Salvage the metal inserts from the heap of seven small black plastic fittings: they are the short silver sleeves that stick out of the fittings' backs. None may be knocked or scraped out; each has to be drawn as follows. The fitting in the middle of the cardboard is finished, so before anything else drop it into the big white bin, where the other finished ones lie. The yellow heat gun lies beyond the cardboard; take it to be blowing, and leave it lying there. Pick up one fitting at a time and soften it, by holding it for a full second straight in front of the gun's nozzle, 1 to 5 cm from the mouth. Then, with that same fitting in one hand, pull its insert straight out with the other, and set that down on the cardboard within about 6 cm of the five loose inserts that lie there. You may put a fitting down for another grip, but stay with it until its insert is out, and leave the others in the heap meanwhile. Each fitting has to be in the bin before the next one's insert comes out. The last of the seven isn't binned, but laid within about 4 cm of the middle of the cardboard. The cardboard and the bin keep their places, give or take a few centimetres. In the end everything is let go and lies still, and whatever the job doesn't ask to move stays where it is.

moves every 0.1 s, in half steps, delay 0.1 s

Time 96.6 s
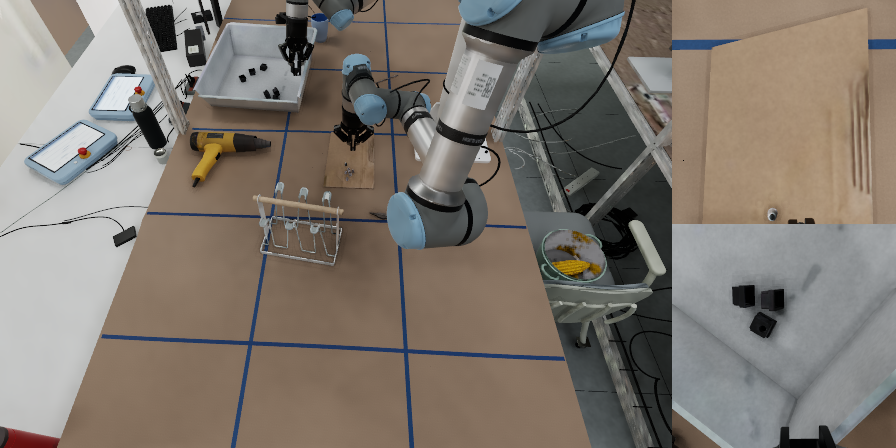C555 R459714579493596472583521552024 L514732492501600504600499495008

R371572657560410497490 L507580483494498501493
R404614619544434494490 L503560490
R438646579528456496490 L501546492
R466644545516476497490 L499532494
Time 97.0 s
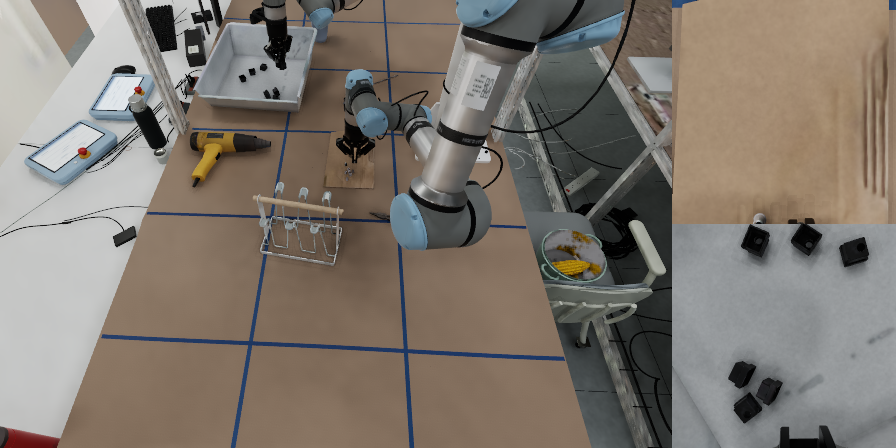C555 R445720595498600494560506580024 L515742490500600501600500496008

R486632523508488497490 L500520496
R495596508504494498490 L498512496
R500562504 L498506496
R502536500 L498504498
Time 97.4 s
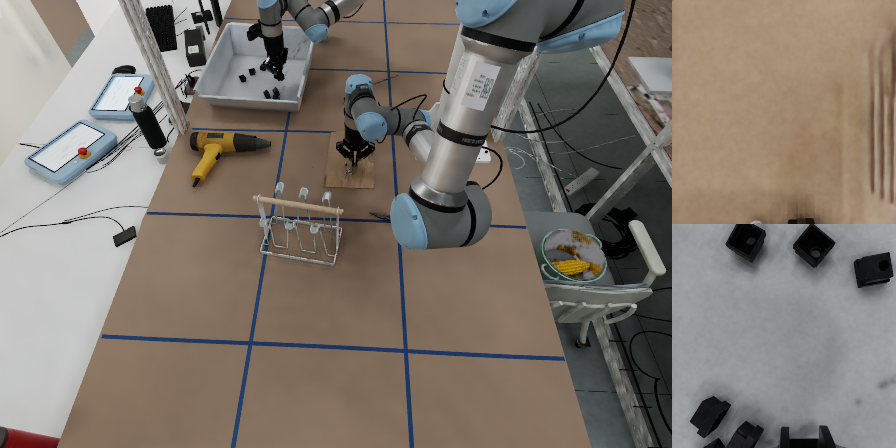C555 R440737601500600500552500586024 L515746490501600500600499496008

R502520498 L498502496
R502510498 L500502496
R502506498 L500502496
R502504498 L500502496
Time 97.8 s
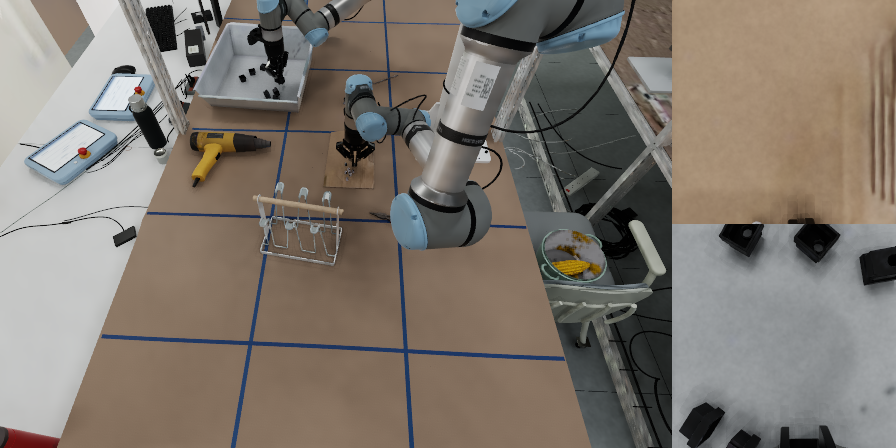C555 R440740601501600500551499586024 L515746490501600500600500496008

L500502496
L500502496
L500502496
L500502496
L500502496
L500502496
L500502496
L500502496
R500498500500500500516 L500500496498500500514
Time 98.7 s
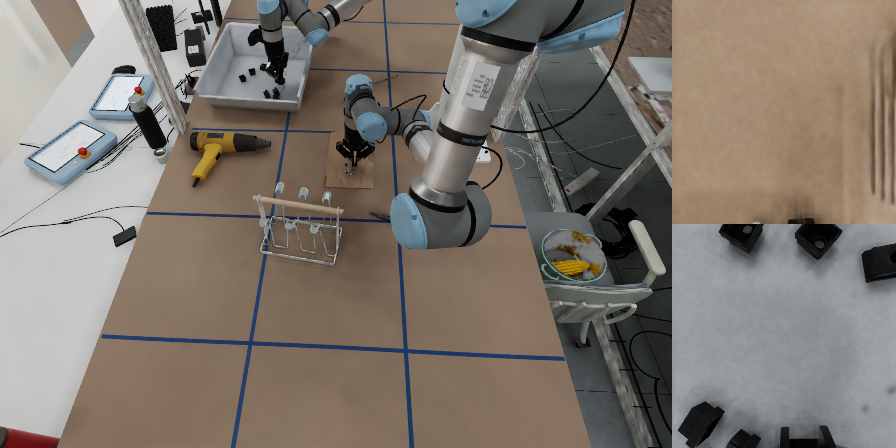C555 R441741601501600500551499586024 L515746490500600500600500496008

R500498500500500500516 L500500496498500500509
R500490500500500500516 L500494496498500500509
R500482502500500500516 L500488496498500500509
R502442502500500500511 L500468496
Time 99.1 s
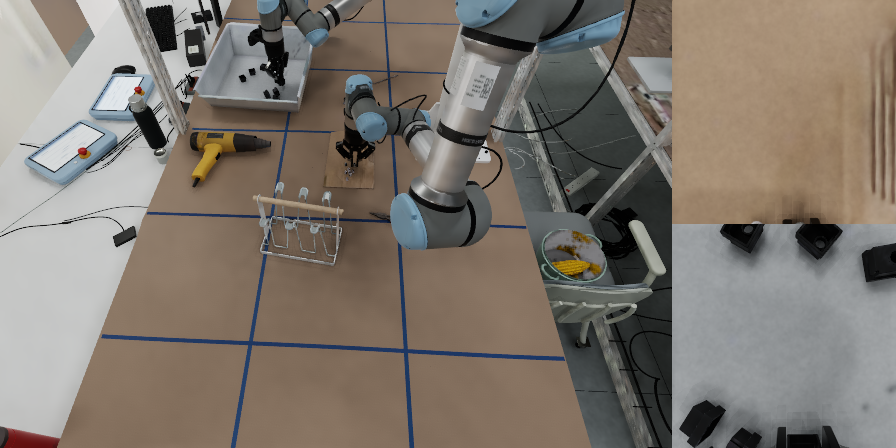C555 R441740601501600500551499586035 L515746489500600500600500496016

R502404502 L498448498
R530370495 L498432498
R557346487 L496424498
R608364473 L492404497506500501500
